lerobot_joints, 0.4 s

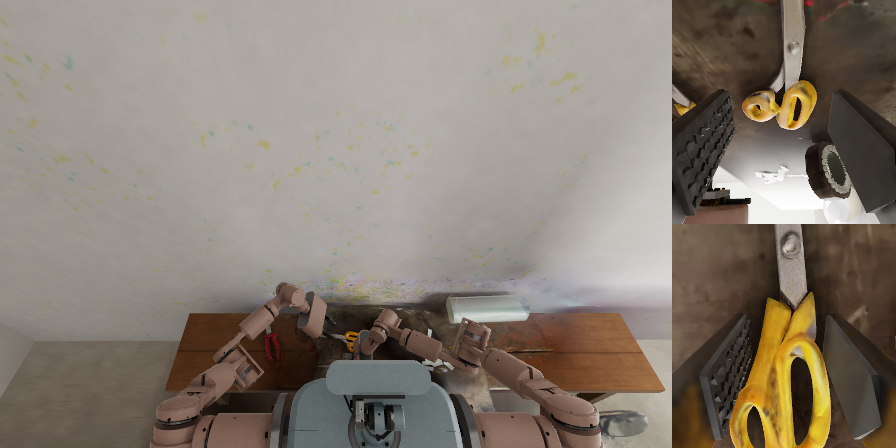R joints -49 100 21 -52 42 67 -30, 341 23 27, 1 25 -97, 100 -7 -1, 38. L joints -121 -90 136 -66 -48 74 -119, 467 109 90, -8 -49 -87, 99 -15 0, 51. Camera -114 49 1408, 66 2 -75, 0 -100 -3
{"right_j1.pos": -49.4, "right_j2.pos": 99.9, "right_j3.pos": 21.0, "right_j4.pos": -52.2, "right_j5.pos": 42.2, "right_j6.pos": 67.3, "right_j7.pos": -30.2, "right_grip.pos": 46, "left_j1.pos": -121.1, "left_j2.pos": -89.7, "left_j3.pos": 136.1, "left_j4.pos": -66.2, "left_j5.pos": -47.9, "left_j6.pos": 73.6, "left_j7.pos": -118.8, "left_grip.pos": 62}

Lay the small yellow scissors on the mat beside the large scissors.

{"right_j1.pos": -49.6, "right_j2.pos": 100.2, "right_j3.pos": 20.9, "right_j4.pos": -51.2, "right_j5.pos": 42.1, "right_j6.pos": 66.6, "right_j7.pos": -31.1, "right_grip.pos": 40, "left_j1.pos": -121.1, "left_j2.pos": -89.7, "left_j3.pos": 136.1, "left_j4.pos": -66.2, "left_j5.pos": -47.9, "left_j6.pos": 73.6, "left_j7.pos": -118.8, "left_grip.pos": 63}
